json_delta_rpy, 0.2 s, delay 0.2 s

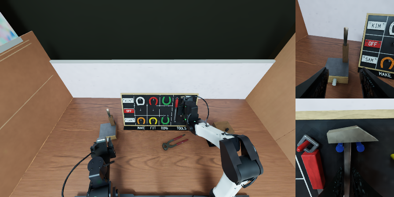R 519 -158 209, 94 -1 -34, -1 -100 0, 14. L 237 306 241, 96 23 -15, 24 -97 -1, 41. Camera -44 65 849, 69 3 -72, 2 -100 -2

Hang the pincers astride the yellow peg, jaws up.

{"right": {"position": {"x": -10.5, "y": 0.9, "z": 4.6}, "rotation": {"roll": -0.2, "pitch": 0.2, "yaw": 0.0}, "grip": 0.34}, "left": {"grip": 0.45}}
